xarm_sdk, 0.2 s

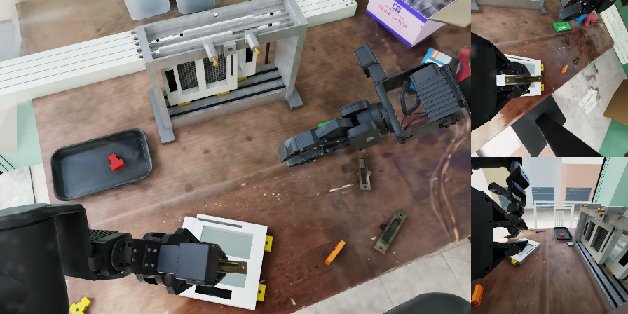R 405 -142 189, 14 86 -50, -2 -50 -87, 31. L 283 37 116, -12 -56 -82, -88 44 -17, 22. Camera 155 50 783, 42 -15 -89, -34 -94 0
right.set_servo_cartesian([404.8, -141.7, 189.1, -119.9, -2.9, -7.5])
right.set_gripper_position(244)
left.set_servo_cartesian([282.7, 37.3, 115.9, -168.2, -32.9, -122.9])
left.set_gripper_position(172)

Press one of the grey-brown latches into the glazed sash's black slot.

right.set_servo_cartesian([407.3, -143.8, 187.5, -124.2, -11.5, -9.5])
right.set_gripper_position(560)
left.set_servo_cartesian([274.1, 49.2, 106.7, -178.0, -29.6, -119.4])
left.set_gripper_position(0)
